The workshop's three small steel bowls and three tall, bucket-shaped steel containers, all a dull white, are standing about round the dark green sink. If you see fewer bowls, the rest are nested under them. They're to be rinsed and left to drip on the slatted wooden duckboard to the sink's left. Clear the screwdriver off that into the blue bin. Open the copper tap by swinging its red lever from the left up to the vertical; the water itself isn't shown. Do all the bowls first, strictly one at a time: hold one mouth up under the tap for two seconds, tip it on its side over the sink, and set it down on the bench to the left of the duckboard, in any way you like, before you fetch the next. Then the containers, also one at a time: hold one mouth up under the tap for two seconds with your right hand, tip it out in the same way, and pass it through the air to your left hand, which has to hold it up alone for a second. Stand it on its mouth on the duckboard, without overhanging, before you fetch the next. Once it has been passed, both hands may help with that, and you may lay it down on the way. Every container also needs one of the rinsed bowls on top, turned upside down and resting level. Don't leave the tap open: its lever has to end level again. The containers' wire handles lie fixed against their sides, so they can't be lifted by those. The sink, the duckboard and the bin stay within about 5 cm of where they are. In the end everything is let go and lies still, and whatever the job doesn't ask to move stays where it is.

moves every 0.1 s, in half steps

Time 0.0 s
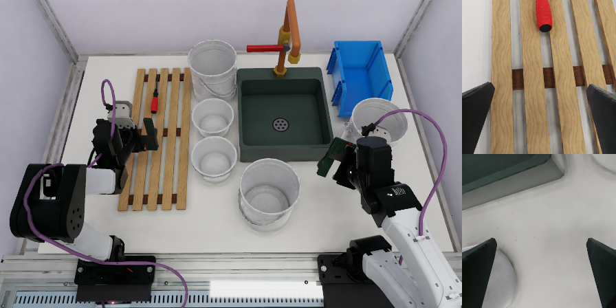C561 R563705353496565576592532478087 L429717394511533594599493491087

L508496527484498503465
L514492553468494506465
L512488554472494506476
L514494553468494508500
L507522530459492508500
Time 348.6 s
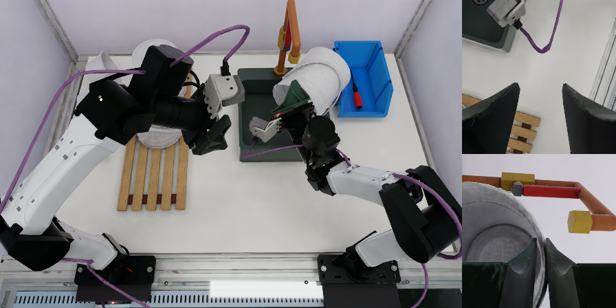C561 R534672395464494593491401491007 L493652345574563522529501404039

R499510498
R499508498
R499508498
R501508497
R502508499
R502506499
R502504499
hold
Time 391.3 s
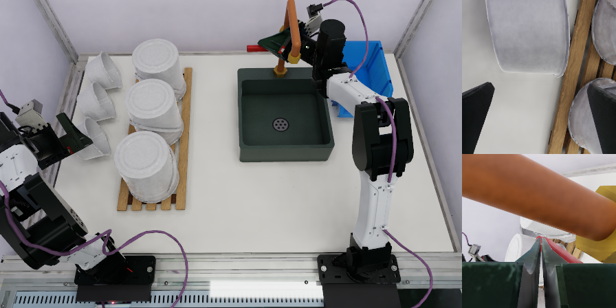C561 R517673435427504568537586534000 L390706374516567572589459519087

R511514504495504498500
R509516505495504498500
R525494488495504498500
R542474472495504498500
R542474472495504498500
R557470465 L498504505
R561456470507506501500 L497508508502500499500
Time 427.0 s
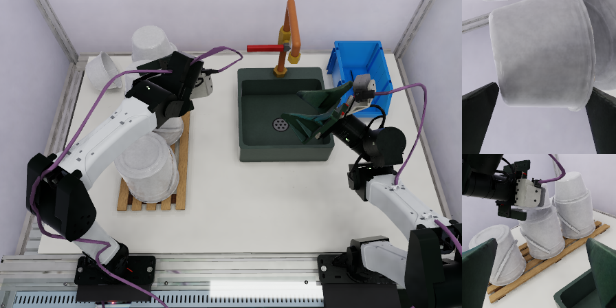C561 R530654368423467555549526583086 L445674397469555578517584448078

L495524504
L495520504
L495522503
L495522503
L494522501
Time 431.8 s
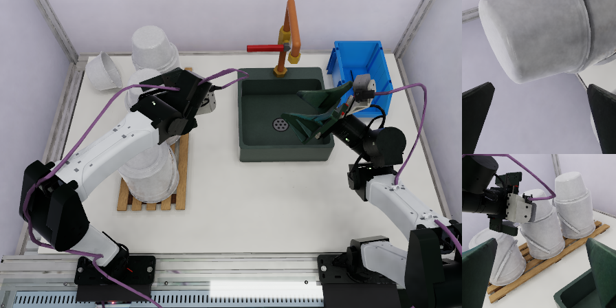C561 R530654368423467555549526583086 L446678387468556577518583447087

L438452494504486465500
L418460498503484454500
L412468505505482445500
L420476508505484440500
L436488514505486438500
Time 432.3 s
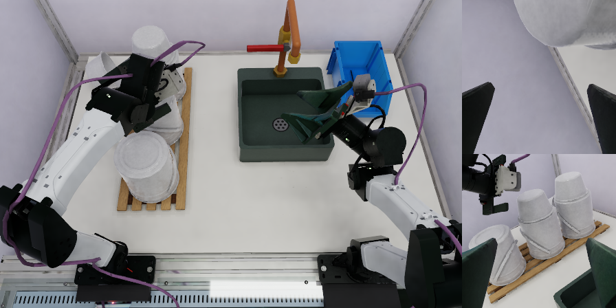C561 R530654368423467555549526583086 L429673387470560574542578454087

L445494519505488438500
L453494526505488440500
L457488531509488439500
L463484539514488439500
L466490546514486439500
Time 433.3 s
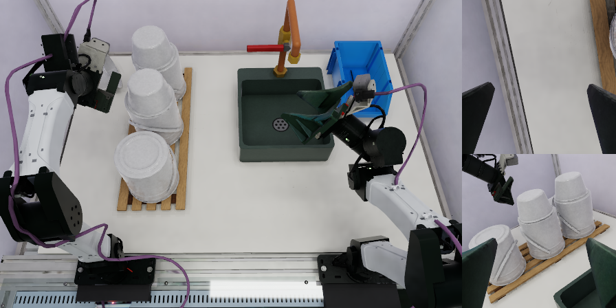C561 R530654368424467555549526583086 L404681397488573567591535479087

L484510598521480442500
L494496578519488456500
L495496579520488458500
L495494584522488457500
L492488579523490463500
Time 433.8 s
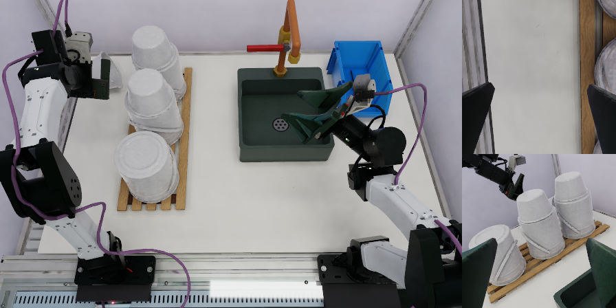C561 R530654368424467555549526583086 L400690410497573568599509495087

L485502582519486460500
L486508584516486459500
L488496583518488463500
L483502587519488460500
L483506587518486459500
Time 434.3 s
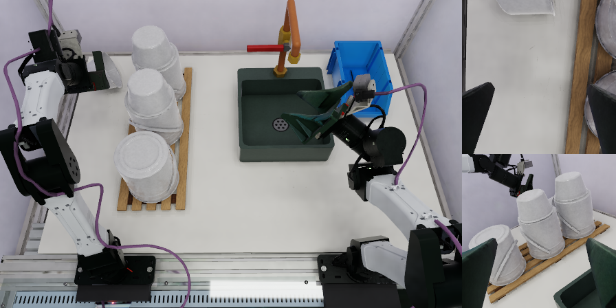C561 R530654368424467555549526583086 L396698421503572569599489507087

L485498582518488463500
L483502583518488463500
L486500575517492466500
L485494573518492467500
L488488560517496475500
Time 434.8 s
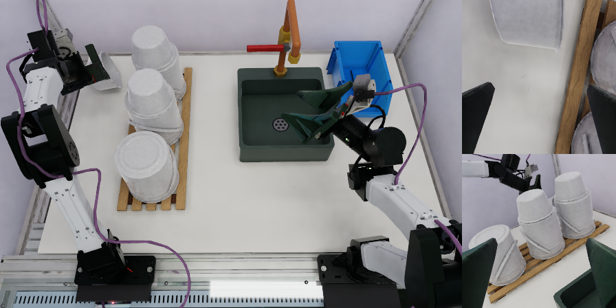C561 R530654368424467555549526583086 L393706432508570571594472518087

L492488550516498482500
L494484545516500486500
L495482542516502488500
L494484540516504491500
L495486537516504491500
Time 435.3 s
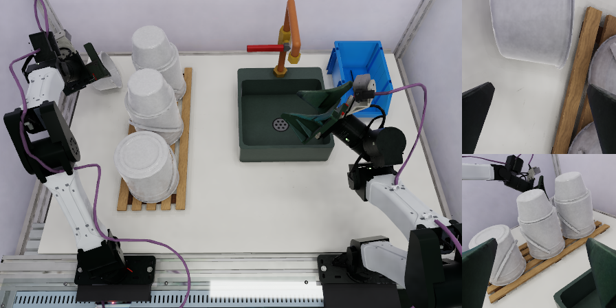C561 R530654368424467555549526583086 L392709436509569572592466521087

L493484536514504491500
L492484535514504491500
L492482535515504493500
L494480529515504493500
L492476526515504493500
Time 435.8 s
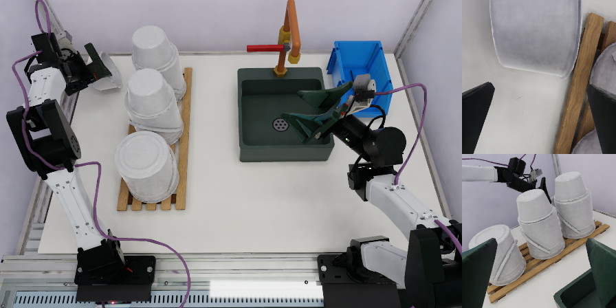C561 R530654368424467555549526583086 L392712438510568572591464522087

L493472523515506495500
L493470523514506496500
L494472520514506496500
L494472520514506496500
L496478515512506497500
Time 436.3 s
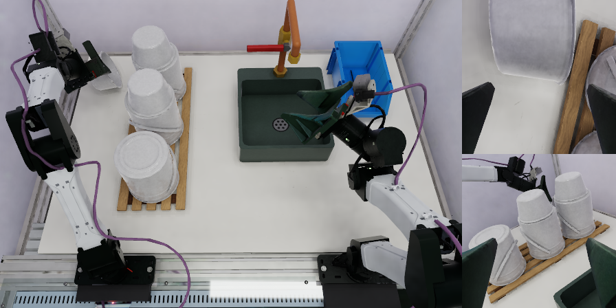C561 R530654368424467555549526583086 L391710440512565575590462519087

L498486510507504497500
L501492506
L503498503
hold
hold
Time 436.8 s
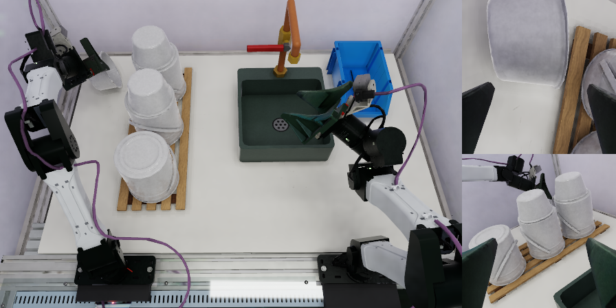C561 R530654368424467555549526583086 L391708441514563576590460517087

hold
L495514503503508497500
L490524507507516492500
L489522505506514493500
L489522510505510496500
L497512512504508500500
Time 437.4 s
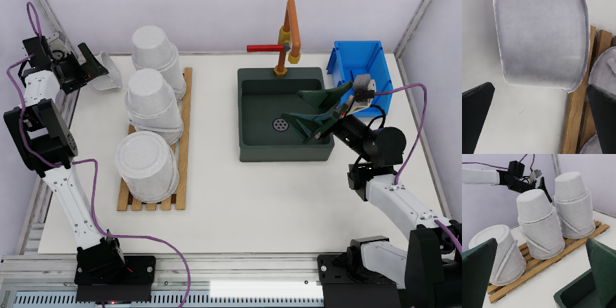C561 R530654368424467555549526583086 L389713442520562576588455514087

L505502520506508504500
L507502519504506505500
L508508518504506505500
L508510516502506504500
L505512515502504504500
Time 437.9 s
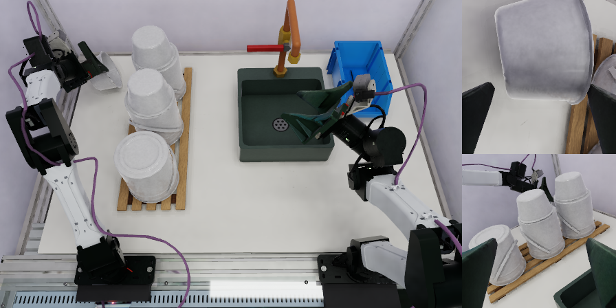C561 R530654368424467555549526583086 L388714445520560577588455512087

L507510515502504504500
L510506507
L511502504
L511500504
L509498505
L511498504
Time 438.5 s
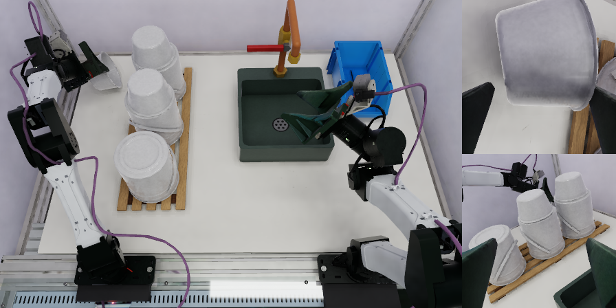C561 R530654368424467555549526583086 L388715446521560577588455512087

L508500503
L504500500
hold
L496502500
L496500500
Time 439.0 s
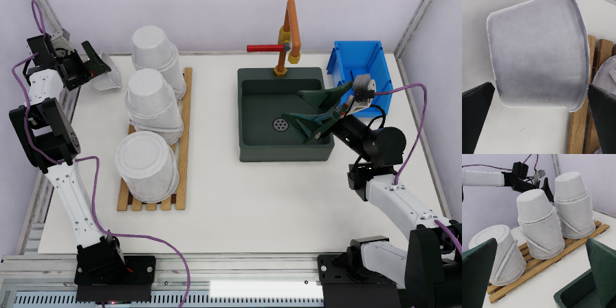C561 R530654368424467555549526583086 L389715447521560577589456510087

L496500500
L497500499
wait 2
L497500499500500500460
L497500499500500500460
L497500499500500500460
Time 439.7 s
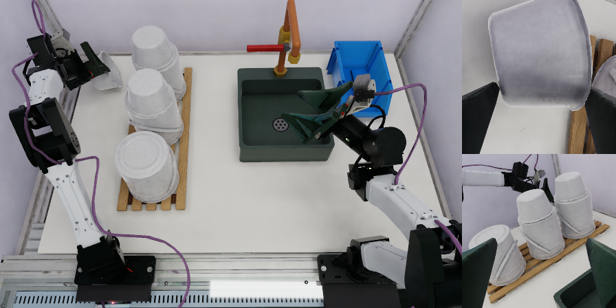C561 R530654368424467555549526583086 L389715447521560577589456510078

L500500500500500500460
L502500499500500500460
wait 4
L498490496
L501480493
L501440478
L500398462
L503400463
L500404471
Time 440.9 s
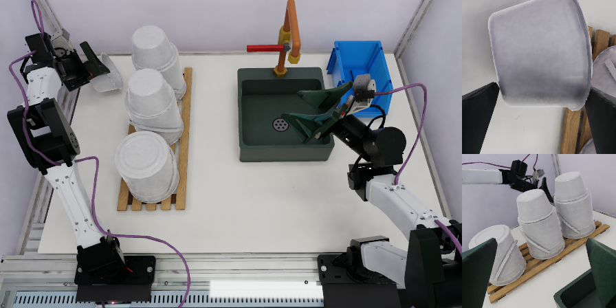C561 R530654368424467555549526583086 L390713444522563575589455511078

L496414486508500503490
L494432492508500503490
L495442494507500501490
L493444494507500501490
L494444496508500503490
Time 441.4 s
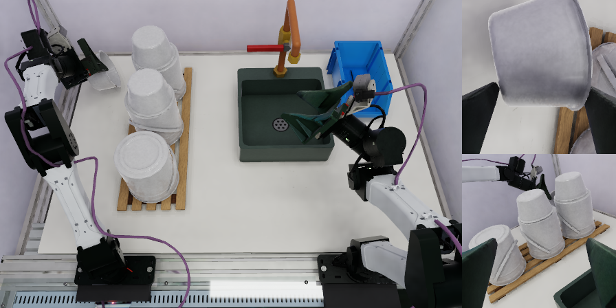C561 R530654368424467555549526583086 L390709442522563574589455511078

L496448500510500502490
L501464502507500501490
L503488503
L503510503
L504522500
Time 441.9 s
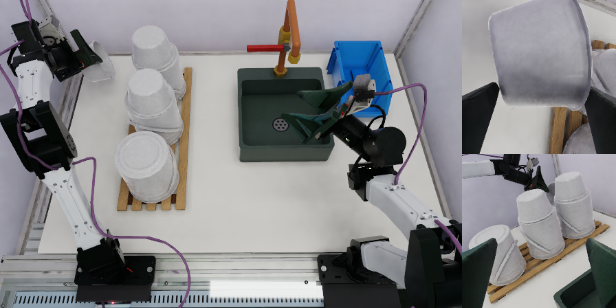C561 R530654368424467555549526583086 L389699442520559578590457509078

L504524500
L504522500
L504522500
L504522500
L503522501
L503522501
L503522501
L503520501
L502516499
L502508499
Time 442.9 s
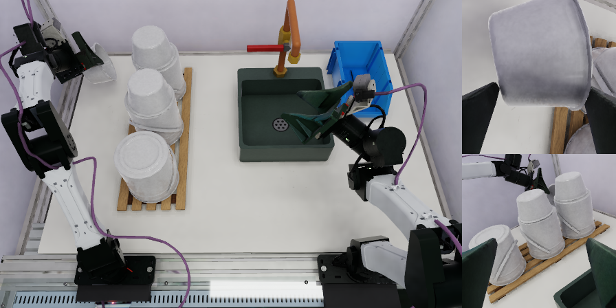C561 R530654368424467555549526583086 L389702442521560577589456510078

hold
hold
hold
hold
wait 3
L506490475506510513490
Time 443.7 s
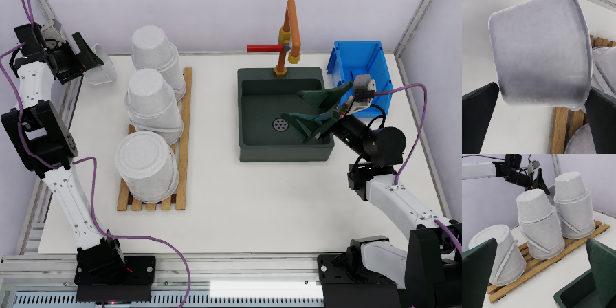C561 R530654368424467555549526583086 L389703442521560577589456510078

L513482448512520525490
L521466422517528536490
L520418418530534546490
L509390456539530541490
L507384462542532542490
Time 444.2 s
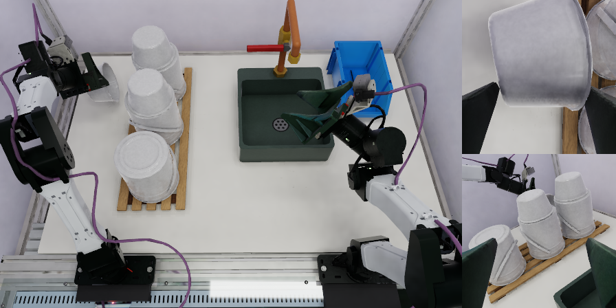C561 R530654368424467555549526583086 L394706427523563574594466500078

L508404455537532542490
L509442447523528536490
L508444437521528536490
L506432436525528539490
L505436434521526536490
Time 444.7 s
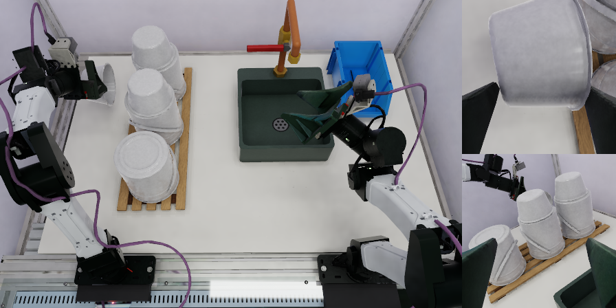C561 R530654368424467555549526583086 L397697418525557578597485481078

L505428429524526537490
L506426427525528539490
L507442424519526535490
L510444421517526536490
L513444419517528536490
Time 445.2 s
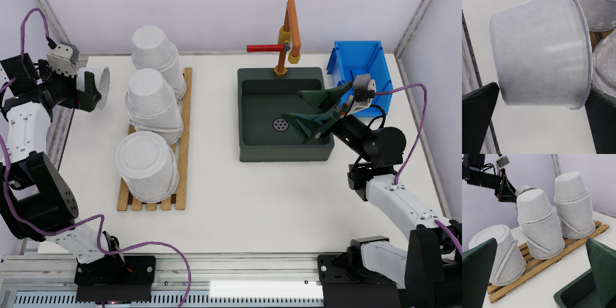C561 R530654368424467555549526583086 L399686405525552582594509466078

L515456418513526534490
L517456413511528534490
L519456412512528536490
L519464416511528533490
L524466414509528533490
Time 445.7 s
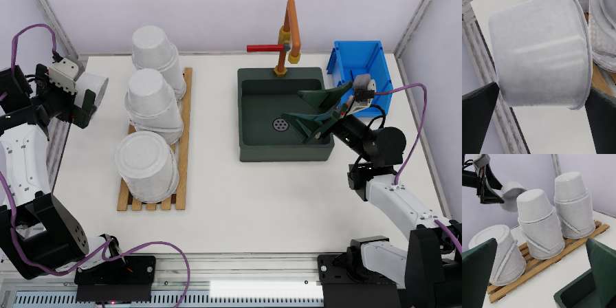C561 R530654368424467555549526583086 L402677390527548583584530455078

L528468412510530535490
L526478422507528530490
L530478418508530532490
L534478416509532533490
L530490431504526529490
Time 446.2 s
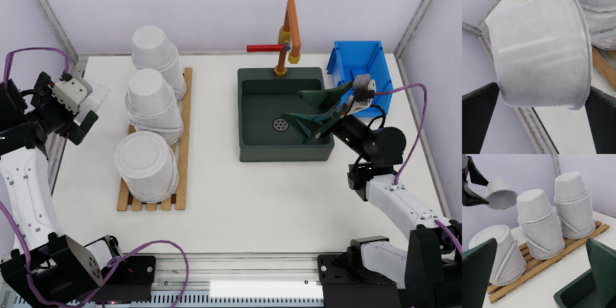C561 R530654368424467555549526583086 L406669377530547583569549447078

L537490428506530532490
L542492428507532534490
L552496426509536538490
L560494424510540541490
L566496432511542543490
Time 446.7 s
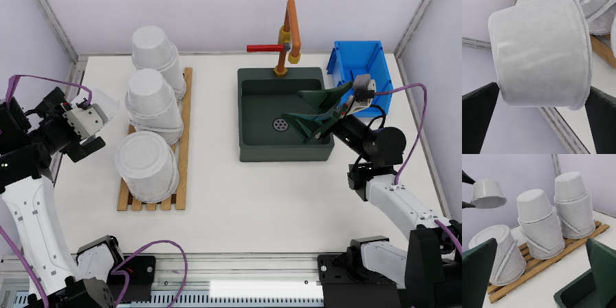C561 R530654368424467555549526583086 L414664365534546582547568443078

L569502439511542543490
L566510447509540544490
L557512452508536547490
L551510459509530549490
L547508463509528549490
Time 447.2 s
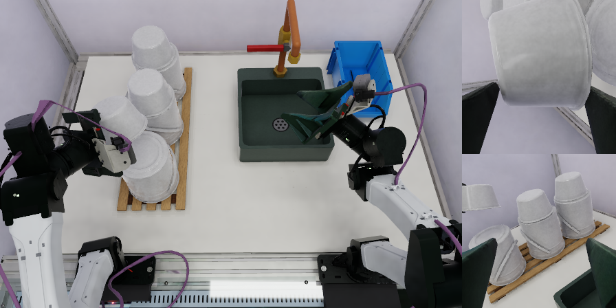C561 R530654368424467555549526583086 L430662356546545577511582445078

L540512468509524549490
L526514475508516545490
L509514482507508539490
L494522492504500531490
L484528499503494525490
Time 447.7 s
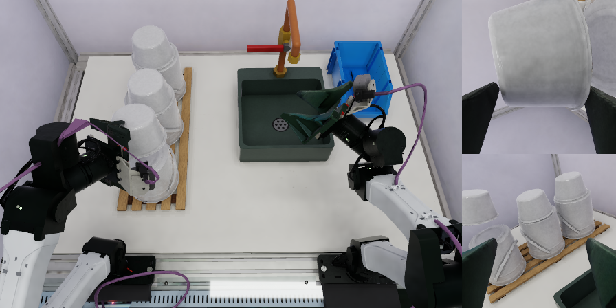C561 R530654368424467555549526583086 L439662351550549571487586450078

L482532499503492521490
L487524500504494518490
L492514502507498515490
L489508505509496514490
L490508507508496512490
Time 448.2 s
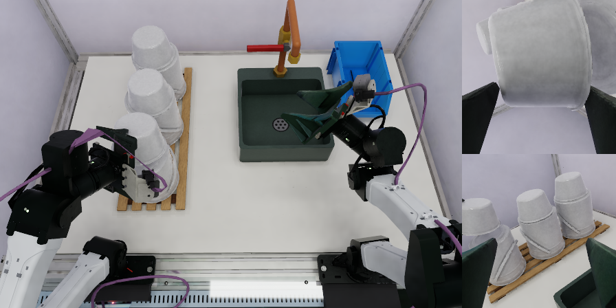C561 R530654368424467555549526583086 L439669350546554571481584448078

L492504506508498512490
L492498506509498509490
L490494507508496507490
L490492507508496507490
L490490507508498507490
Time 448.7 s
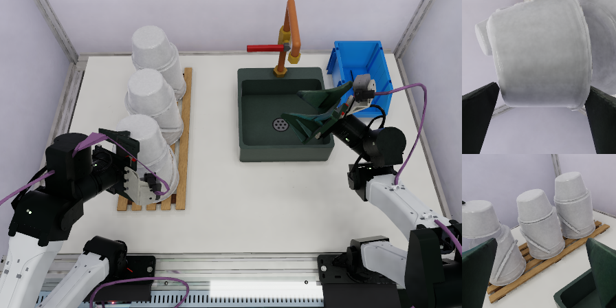C561 R530654368424467555549526583086 L439670350545554571480584449078

L490492507507496506490
L490492507507496506490
L494492505505498506490
L494494505504498505490
L497496503
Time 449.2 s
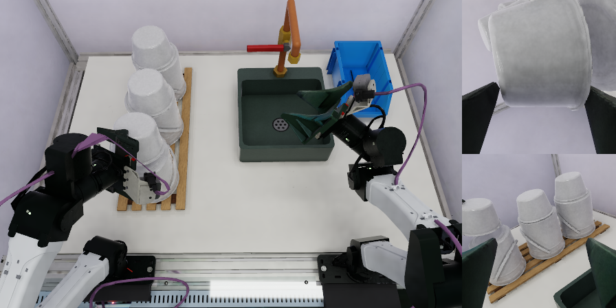C561 R530654368424467555549526583086 L438669350543553573479584451078

hold
hold
hold
hold
L504508498501490502490
L505516496500480504490
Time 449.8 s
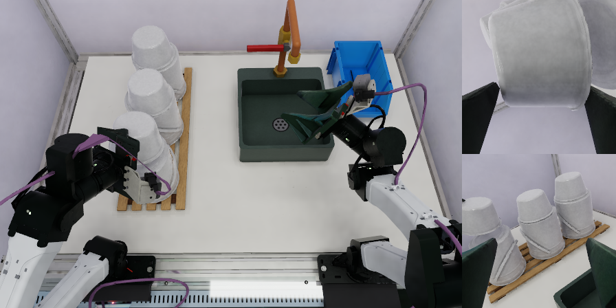C561 R530654368424467555549526583086 L439669350542553574476585452078

L503518497502478504490
L485520500501472502490
L470516507502468499490
L472514506502472499490
L483516501501480497490
